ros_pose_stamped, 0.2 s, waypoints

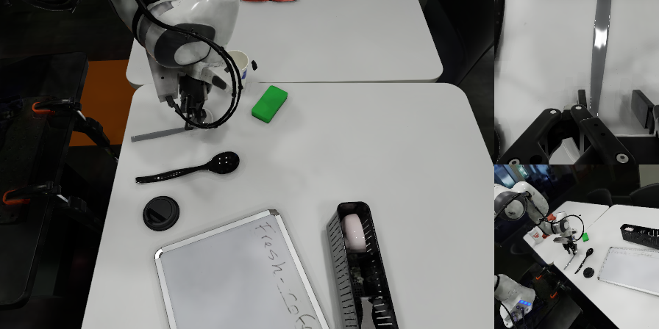R 451 112 32, -33 -9 -94, -26 96 0, 50. Camera 585 -363 682, 1 46 -89, 100 -5 -1
pose: {position: {x: 0.4506, y: 0.1120, z: 0.0319}, orientation: {x: 0.132, y: -0.976, z: 0.021, w: 0.172}}
gripper: {position: 0.0500}

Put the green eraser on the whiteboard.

pose: {position: {x: 0.4505, y: 0.1120, z: 0.0338}, orientation: {x: 0.131, y: -0.976, z: 0.021, w: 0.173}}
gripper: {position: 0.0497}
